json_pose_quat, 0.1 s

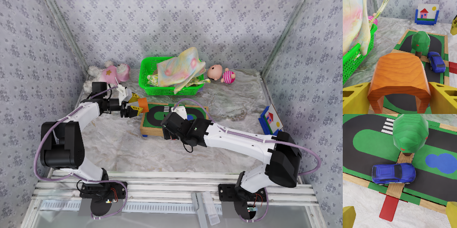R 240 -19 154, 63 18 -75, 26 -97 -1, 87. L 342 157 185, 26 -92 -28, -96 -27 0, 56. Camera -171 -8 869, 56 2 -83, 3 -100 -1
{"right": {"position": [0.240, -0.019, 0.154], "rotation": [0.051, -0.929, -0.122, -0.347], "gripper": 0.087}, "left": {"position": [0.342, 0.157, 0.185], "rotation": [0.361, 0.639, -0.483, 0.477], "gripper": 0.056}}

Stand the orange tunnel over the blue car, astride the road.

{"right": {"position": [0.241, -0.012, 0.157], "rotation": [0.041, -0.924, -0.112, -0.363], "gripper": 0.088}, "left": {"gripper": 0.014}}
